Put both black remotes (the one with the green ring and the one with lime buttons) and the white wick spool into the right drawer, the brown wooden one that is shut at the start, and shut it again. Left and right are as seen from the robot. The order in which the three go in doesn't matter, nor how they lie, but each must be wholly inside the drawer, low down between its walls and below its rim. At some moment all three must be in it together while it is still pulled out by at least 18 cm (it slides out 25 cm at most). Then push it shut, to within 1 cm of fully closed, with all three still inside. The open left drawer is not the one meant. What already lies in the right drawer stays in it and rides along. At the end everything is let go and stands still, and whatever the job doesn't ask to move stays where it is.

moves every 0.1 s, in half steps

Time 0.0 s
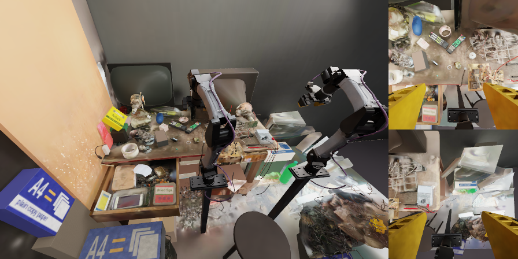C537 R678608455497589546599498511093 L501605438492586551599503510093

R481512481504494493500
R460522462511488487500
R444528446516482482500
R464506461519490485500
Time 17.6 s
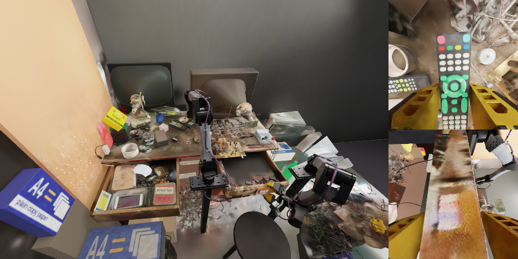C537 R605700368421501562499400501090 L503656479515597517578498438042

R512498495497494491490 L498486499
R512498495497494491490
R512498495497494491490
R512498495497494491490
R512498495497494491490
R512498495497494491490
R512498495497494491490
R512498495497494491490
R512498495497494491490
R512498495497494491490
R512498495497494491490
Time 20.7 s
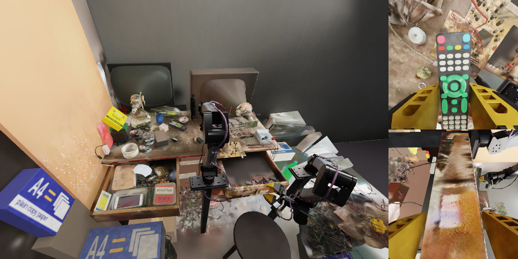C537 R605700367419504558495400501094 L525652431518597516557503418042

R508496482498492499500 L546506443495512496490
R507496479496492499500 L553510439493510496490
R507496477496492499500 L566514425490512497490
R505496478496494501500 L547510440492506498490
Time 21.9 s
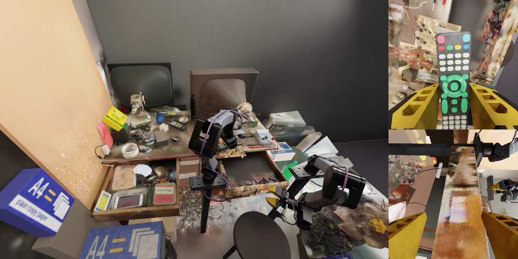C537 R607704361415511552488401502094 L554652408522597507534499406042

R502472482497498510500 L558514496497496501490
R501468484498498512500 L572510506501498498490
R502464482500496513500 L592508507503504497490
R501462484499496515500 L578502513506500496490
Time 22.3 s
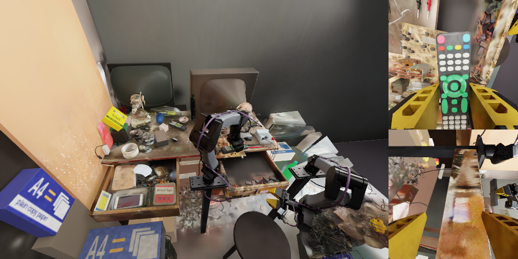C537 R608705360415513551486401503094 L563654405520598503530497405042

R499460483499496515500 L580498518506500494490
R498460480499494515500 L586500520506500494490
R497460476498494514500 L604502517506504496490
R497460478499494515500 L583504516506502494490
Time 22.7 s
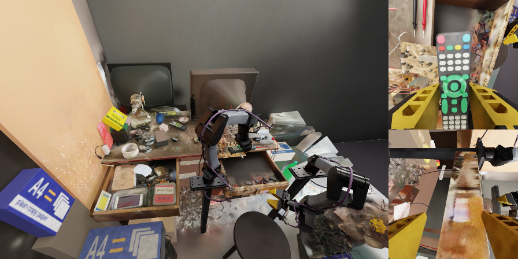C537 R608705359414514550485401503094 L575655405520598503525498403042

R497460476497494516500 L581502516506502494490
R497460476497494516500 L586502513504504493490
R498460474498494514500 L606504511504508495490
R499460479498496514500 L585506511504504495490
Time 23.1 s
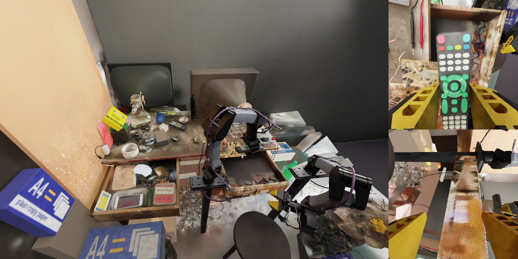C537 R608705356413515548484401504094 L586655405521598502520498402042

R497460484499498515500 L583508510504504495490
R499462491501498515500 L585508509504504495490
R497462491501498517500 L604508509504508495490
R497462491499498516500 L582512506503506497490
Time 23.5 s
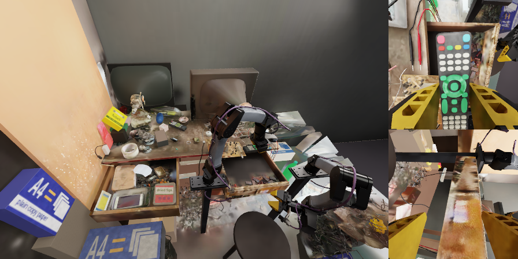C537 R609705356413516547484401503094 L598655405521598501515498401042

R497462491499498516500 L573530507503504497490
R497464491499498516500 L569548508503504497490
R497468495501500515500 L575558509503506497490
R500478500503500511500 L560574511504504495490
